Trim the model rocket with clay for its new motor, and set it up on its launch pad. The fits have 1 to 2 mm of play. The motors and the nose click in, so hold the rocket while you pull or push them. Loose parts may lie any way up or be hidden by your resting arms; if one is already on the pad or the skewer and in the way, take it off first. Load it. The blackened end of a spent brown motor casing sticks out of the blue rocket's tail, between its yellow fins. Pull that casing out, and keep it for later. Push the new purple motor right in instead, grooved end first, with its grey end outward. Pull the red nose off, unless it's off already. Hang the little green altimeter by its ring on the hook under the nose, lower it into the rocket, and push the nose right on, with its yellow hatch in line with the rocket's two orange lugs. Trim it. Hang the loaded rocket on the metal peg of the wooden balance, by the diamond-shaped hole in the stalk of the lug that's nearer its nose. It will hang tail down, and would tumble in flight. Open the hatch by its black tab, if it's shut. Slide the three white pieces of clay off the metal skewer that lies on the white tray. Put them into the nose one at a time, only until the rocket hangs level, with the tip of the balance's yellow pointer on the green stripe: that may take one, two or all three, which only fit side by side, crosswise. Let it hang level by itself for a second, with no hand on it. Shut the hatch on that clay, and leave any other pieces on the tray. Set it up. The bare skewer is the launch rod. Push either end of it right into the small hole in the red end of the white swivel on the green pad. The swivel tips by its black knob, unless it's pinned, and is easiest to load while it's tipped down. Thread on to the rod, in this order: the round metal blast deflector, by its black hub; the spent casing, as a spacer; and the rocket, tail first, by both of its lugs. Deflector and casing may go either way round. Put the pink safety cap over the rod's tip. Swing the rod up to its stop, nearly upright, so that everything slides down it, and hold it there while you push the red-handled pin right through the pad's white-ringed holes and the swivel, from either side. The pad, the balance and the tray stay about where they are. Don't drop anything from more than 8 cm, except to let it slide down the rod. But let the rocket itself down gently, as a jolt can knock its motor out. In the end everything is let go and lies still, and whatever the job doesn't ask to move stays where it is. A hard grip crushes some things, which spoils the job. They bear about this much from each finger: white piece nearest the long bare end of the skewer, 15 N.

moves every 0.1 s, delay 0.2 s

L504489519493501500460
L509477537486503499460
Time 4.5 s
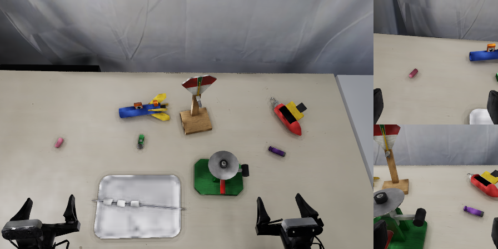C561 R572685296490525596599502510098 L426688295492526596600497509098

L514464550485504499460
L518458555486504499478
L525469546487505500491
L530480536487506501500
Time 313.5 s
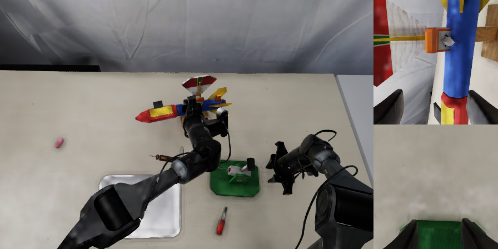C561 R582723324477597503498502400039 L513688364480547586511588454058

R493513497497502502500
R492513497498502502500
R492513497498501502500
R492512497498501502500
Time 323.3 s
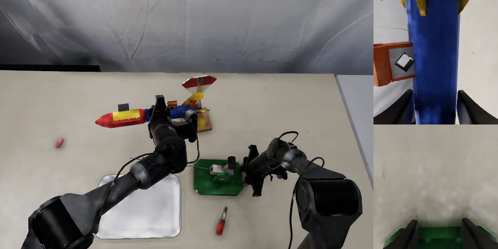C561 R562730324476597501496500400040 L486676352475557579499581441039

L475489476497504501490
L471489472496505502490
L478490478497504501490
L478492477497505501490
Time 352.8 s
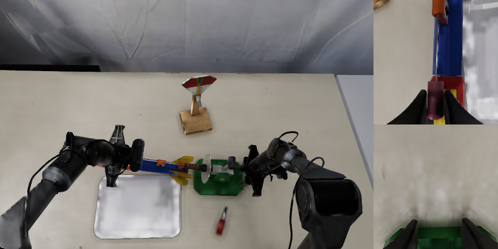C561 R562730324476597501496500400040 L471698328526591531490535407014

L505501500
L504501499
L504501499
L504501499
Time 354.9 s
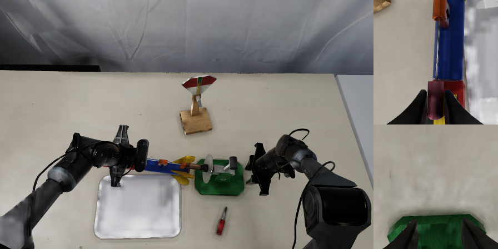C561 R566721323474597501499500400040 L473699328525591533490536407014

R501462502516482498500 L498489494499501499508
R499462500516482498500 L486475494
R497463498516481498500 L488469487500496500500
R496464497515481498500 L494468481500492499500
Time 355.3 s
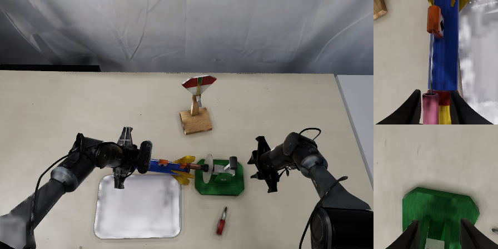C561 R565709325474596512517517403037 L476698326528591530489534407025

R496468497514483499500 L504484479500487497508
R496471498514484499500 L514499478499484496508
R498477499512487499500 L514508481499484496500
R498480499511487499500 L516511483500483495500
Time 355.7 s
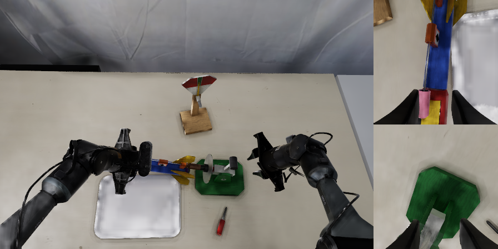C561 R562698324470593521536531412037 L480691319529591531500532405032

R498482498511487499500 L519510484501482494500
R498484498511488499500 L517508487501484495500
R498486499512488498500 L518508487501483494500
R498488499512488498500 L520510487501482494500
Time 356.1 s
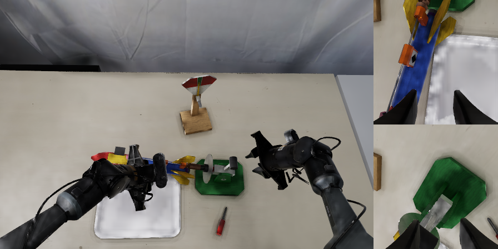C561 R559692323466590527549541423037 L489696311528590533519529406032

R499490500511489498500 L518511489501484495500
R499492500512488499500 L518513489501483495500
R499494501513488499500 L521514487500483494500
R501495502513489499500 L519512489500484494500
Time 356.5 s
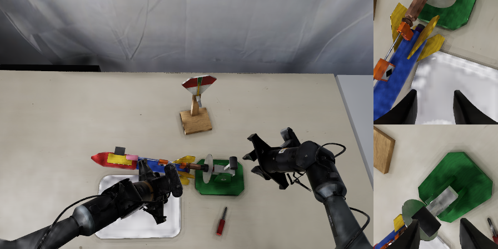C561 R557690321462588529559548435036 L498700304528589537537526411032

R501497504514489498500 L520512489501484494500
R501499505515489498500 L522512488501483494500
R501500504514490498500 L521510490501484494500
R501500504514490498500 L524508490501484493500
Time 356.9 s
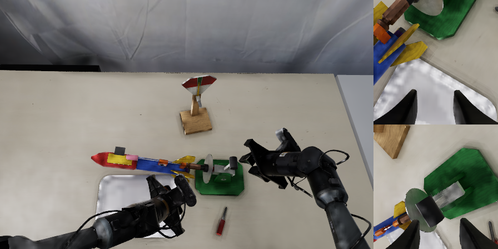C561 R554690320455583533567555450036 L506706297526588541554522419032

R501500504514489498500 L525508490501483493500
R502500505513491498500 L522507492501484494500
R502501504514490498500 L522508492501483494500
R501501504515489498500 L524509491501482494500
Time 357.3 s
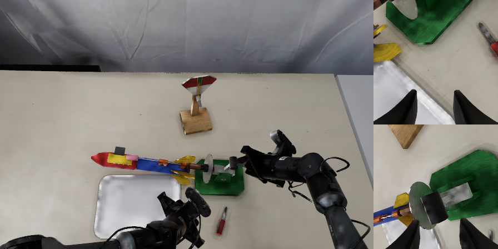C561 R552691320450579535572561467036 L517711290526586543568515429032

R502501504513490498500 L521507493502484495500
R502502504513490498500 L522507493502484494500
R502503504513491498500 L522507494502484494500
R502504503512491498500 L521506495502484495500
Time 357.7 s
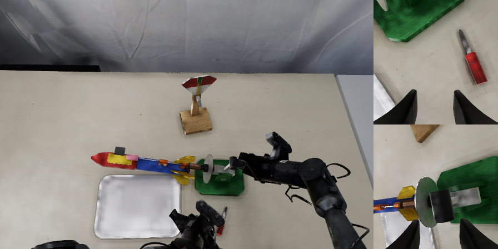C561 R550691320444574538575565486037 L526716283524586546580509441032

R504503503508495498500 L513501501503489497500
R506502504505498498500 L509499504503491497500
R507502504503501498500 L508499505503492498500
R508502504502502498500 L509499505503492498500
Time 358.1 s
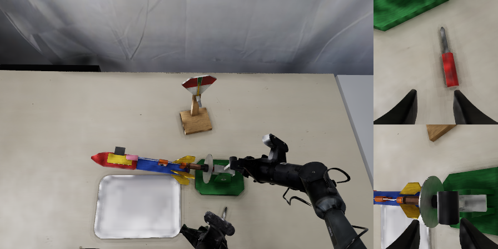C561 R548692320440570539576565499037 L533720278522585548588504452032

R508502503501502498500 L508498506503493498500
R508502503501502498500 L505497507503493498500
R506502503 L504496509503494499500
R504502501 L503496509503495499500
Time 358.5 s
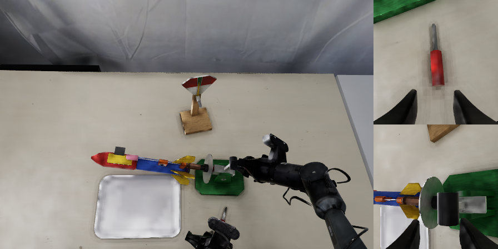C561 R549692320440570540576565499037 L537722276522585549591501458032

R503501500 L503496509503495499500
L503496508503494499500
L502496509503495500500
L499494511503497500500
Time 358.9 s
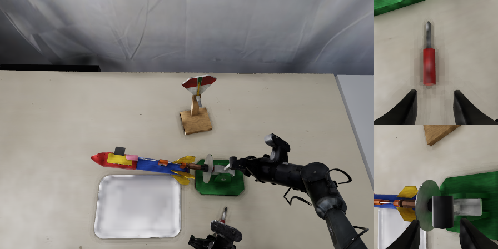C561 R550692321442570541576565498036 L539723274521584550593499462032

L497494513503498500500
L496493513503498500500
L496493513503498500500
L497493513503498501500
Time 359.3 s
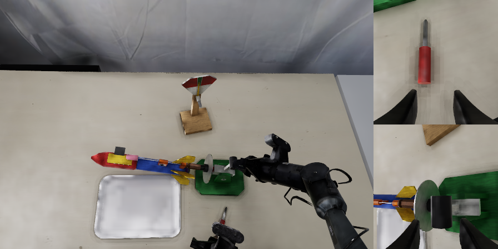C561 R550692321442570541577564498036 L540723274521584550593499463032

L497494512503499501500
L498494509
L500495506
L500496503
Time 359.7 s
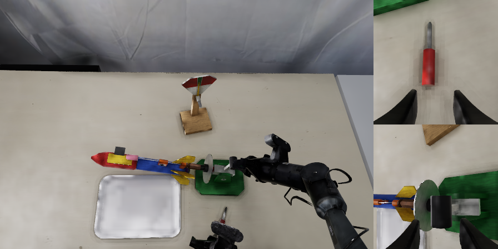C561 R550692321442570541577564498036 L539723276519584552593500465032

L500497501
hold
hold
hold
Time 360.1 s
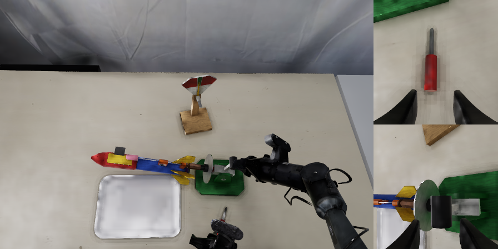C561 R550692321442570541577564498036 L539722276520583552594500465032

hold
R496507505 L500508506
R493513509 L501513511
R493513509 L501514511
R492512508 L502518509
R492510506 L502519506
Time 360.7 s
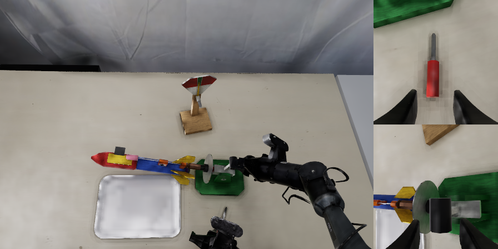C561 R549695322442571541577564498036 L539722279520582553594501465032

R492509505 L502519505
R493508504 L502517504
R495505503 L502516503
R497503502 L502515502
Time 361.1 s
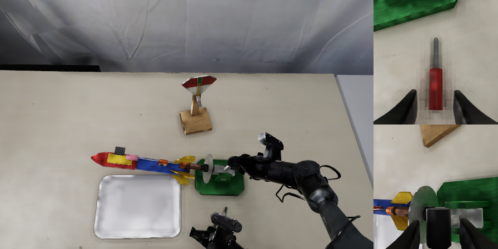C561 R547697324442570541577564498036 L539726282519582553593501464032

R498503500 L502515502
R498502500 L503515502
R498502500 L503513501
R498502500 L502510500
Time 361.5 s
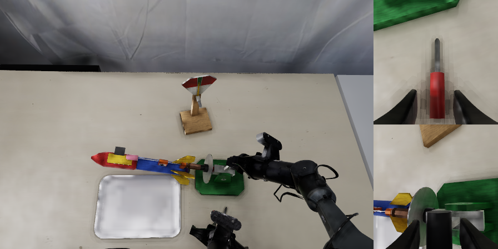C561 R547698324442570541577564498036 L539728284519583553593501464032

R499502500 L502507498
R499502500500501500464 L503506498
R500501500500501500464 L503507498
R500500500500500500478 L503506498
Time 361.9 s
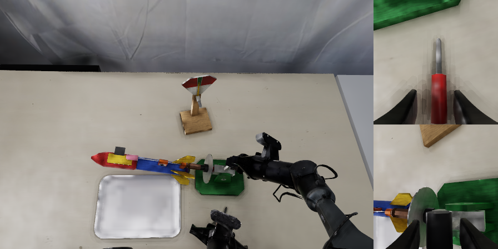C561 R546698325442570541577564498023 L539729284519583553593502464032

R500500500500500500478 L502505498
R500501500500500500478 L501503499
L501501499500499500468
L500501500500499500468
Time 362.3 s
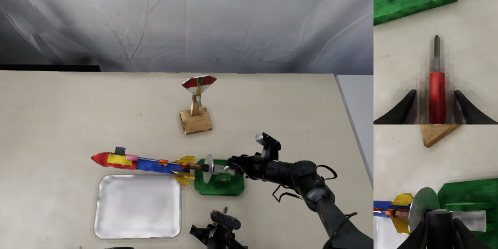C561 R546698325442570541577564498023 L540731284519583552593501464032

L500500500500499500483
L500500500500500500487
L500500500500500500487
L500500500500500500487
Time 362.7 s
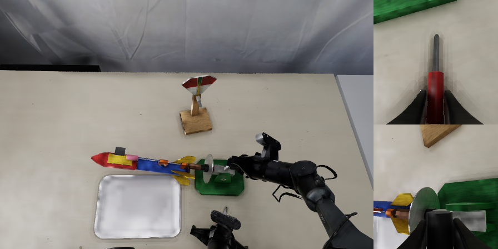C561 R546698325442570542577564498023 L540731284519583552594500465014

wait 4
R502501499 L499488500
R503502499 L499475500498500499490
R504502499500500501490 L497471500492501496490
R506503499 L497470500487502491490
R508504499500500502490 L500480501485503486490
R510505499 L503490500484504484490
R512506499500500502490 L507498499485504481490
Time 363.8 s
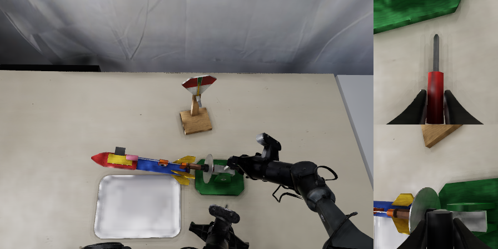C561 R546698325440569542575566498023 L539723284526586543593490465014

R514507499 L510501499486503480490
R514508499500500501490 L511499499487501478490
R514509499500500501490 L511496500488500477490
R514510499500500502490 L513490499490498476490
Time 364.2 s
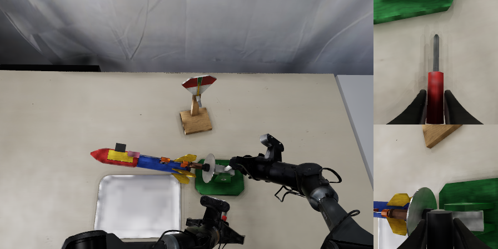C561 R549699324438566542572569498023 L541725285544585529588466466014

R514511499 L516486499491497476490
R514512498500499501490 L518482498493497478490
R511510498 L514483500498497483490
R511511498500499500490 L515481503500494482490
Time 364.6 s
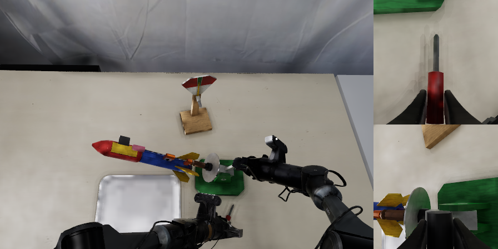C561 R551700324435563542569572498023 L545723285562576521578443474014

R511512498500499500490 L516481507502491483490
R512513499500500501490 L518480511504488482490
R511514499500500501490 L512486515507485487490
R510514499500499501490 L506492518509482492490
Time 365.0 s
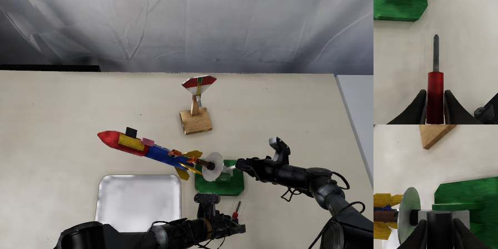C561 R554702324433561542567574498023 L551718287572563527569430481014

R509515499500499501490 L496499520509480499490
R508514499500500502490 L489503521509478503490
R506513499500500503490 L482508518508479507490
R504511499500499503490 L479510514506482510490
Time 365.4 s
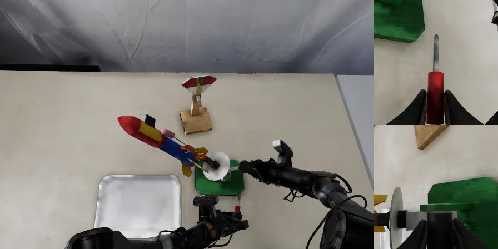C561 R557706324432560542566575498023 L551719292567558546569429490014

R502508499500499503490 L482508510504487509490
R501506499500500503490 L488504512503492506490
R500504499500500503490 L493501514503495503490
R500504499500499504490 L496500515503497502490
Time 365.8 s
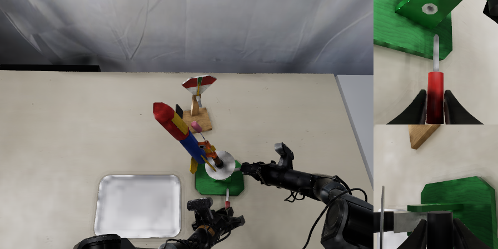C561 R558710324431559542565576498023 L545722296553562558576436499014

R499502499500499504490 L497498513503498502490
R499503499500499504490 L497497510502498501490
R499504499500499504490 L498497506
R499505499500499504490 L498498504
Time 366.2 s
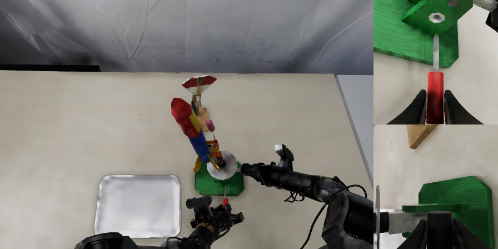C561 R559711324430558542563578498023 L545723298551562559578437499014

R499505499500499504490 L499497504
R499504499500500504490 L499497504
R499503499500500504490 L499498503
R499503498 L499498503
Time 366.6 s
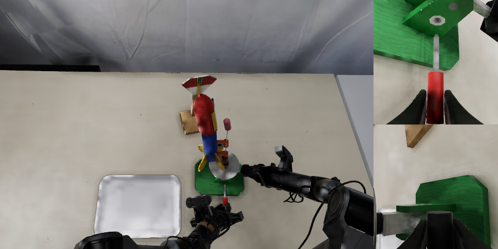C561 R559713324428556542561579499023 L545723299551562559578437499015

R499502498 L499498502
R500502499
R500503499
R499503499
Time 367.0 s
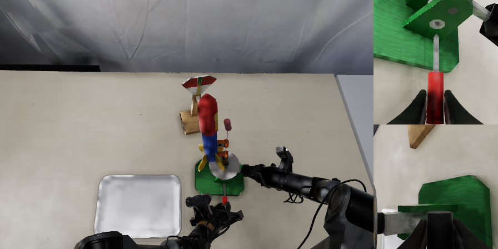C561 R559713324427554542559580499023 L544722299550562560578437499015

R499503499
R500502499
R500502499
R500503499
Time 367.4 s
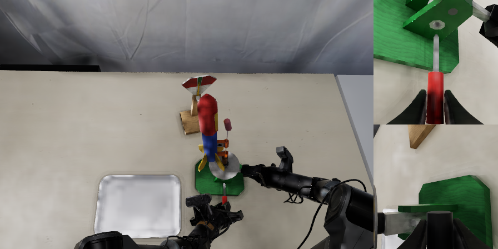C561 R559713324427554542559581499023 L544722299550562560578437499015

R500502499
R500502499
R500502499
R500502499
R500502499 L499499502501500501490
R500502499 L499498504501500502490
R500502499 L499498504
R500502499 L500498503
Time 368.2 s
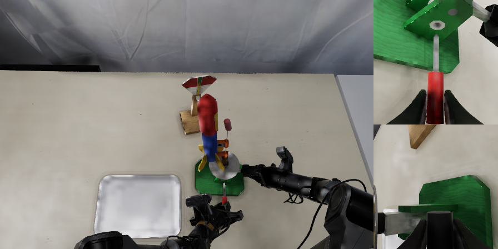C561 R559713324427554542559581499023 L544723300550562561579438499015

R500502499 L501497503
R500502499 L502497504
R500502499 L502497503
R500502499 L503498501
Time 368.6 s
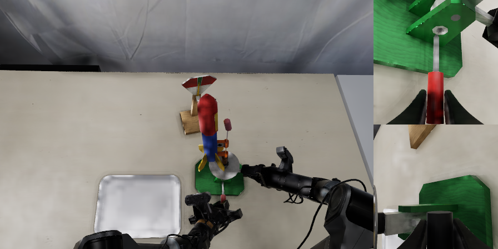C561 R559713324427554542559581499023 L543723301548562561579439499015

R500502499 L503498499
R500502499 L503498498
R500502499 L503498499
R500502499 L503498499
R500502499 L503498499
R500502499 L503499499
R500502499 L502499499
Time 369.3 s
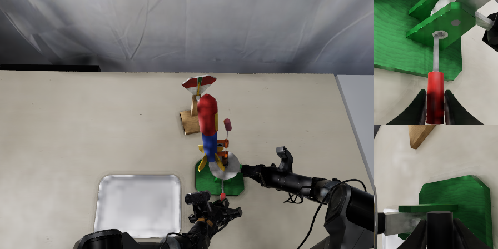C561 R559713324427554542559581499023 L543722302548562562579439499015

R500502499 L501500498
R500502499
R500502499
R500502499
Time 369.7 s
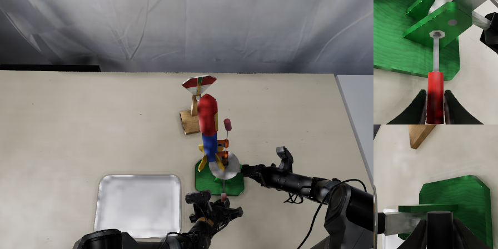C561 R559713324427554542559581499023 L544722302549562561579439499015

R500502499 L500501502
R500502499 L500500504
R500502499 L500500507
R500502499 L501500509
R500502499 L501500509501500501490
R500502499 L501501508
R500502499 L501502506
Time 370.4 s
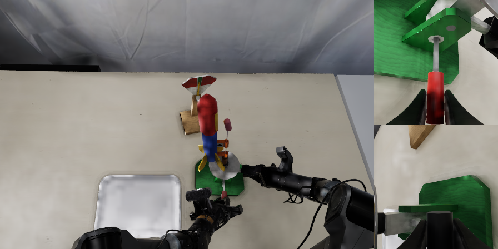C561 R559713324427554542559581499023 L544721304549562561579438499015

R500502499 L501502504
R500502499 L501502503
R500502499 L501501502
R500502499 L501501502
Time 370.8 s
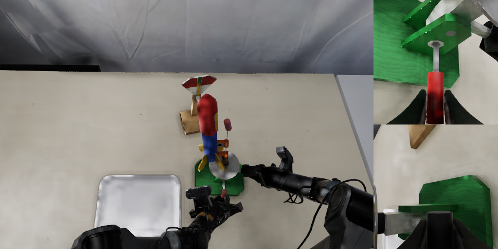C561 R559713324427554542559581499023 L544722305549562561579439499015

R500502499 L500501502
R500502499
R500502499
R500502499
R500502499
R500502499
R500502499
R500502499
R500502499
R500502499
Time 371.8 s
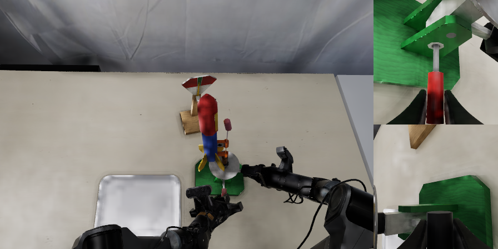C561 R559713324427554542559581499023 L544722305549562561579439498015

R500502499
R500502499 L500500502
R500502499 L500500506
R500502499 L500500509
R500502499 L500500510
R500502499 L500500510
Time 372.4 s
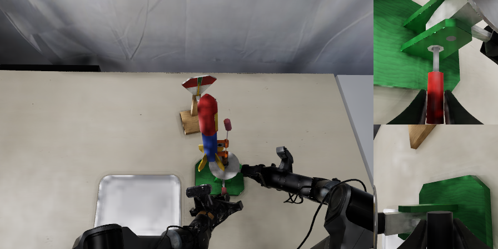C561 R559713324427554542559581499023 L544722307548562562579439499015

R500502499 L500500510
R500502499 L500500506
R500502499 L500500506
R500502499 L500500507
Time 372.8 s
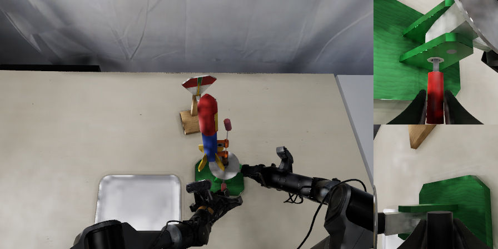C561 R559713324427554542559581499023 L544722310548562562579439499015

R500502499 L499500506
R500502499 L499500507500500500490
R500502499 L499500508
R500502499 L499500507
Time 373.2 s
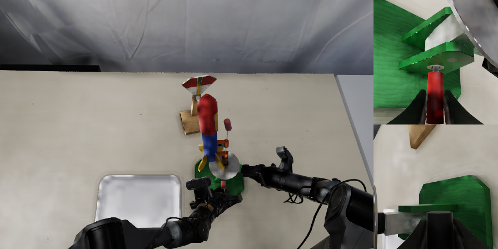C561 R559713324427554542559581499023 L544722312549562562580439498015

R500502499 L499500505
R500502499 L499500502
R500502499
R500502499
